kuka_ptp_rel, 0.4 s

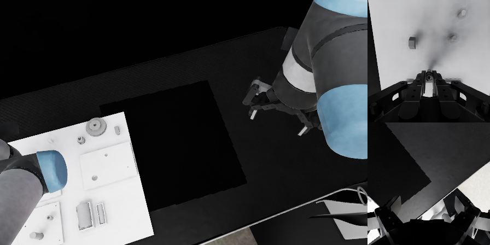R joints -204 -117 117 -89 -90 17, 323 -247 301, -3 0 -100, -66 -76 1, 85. L joints -186 -75 123 -137 -90 -4, 484 335 49, 0 0 -100, -2 -100 0, 11. Camera 159 -1 775, 42 -14 -90, -32 -95 0

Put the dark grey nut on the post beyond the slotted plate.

L: PTP_REL {A1 -0.01, A2 0.43, A3 -0.03, A4 -0.35, A5 0.00, A6 -0.01}
L: GRIP(0.3)
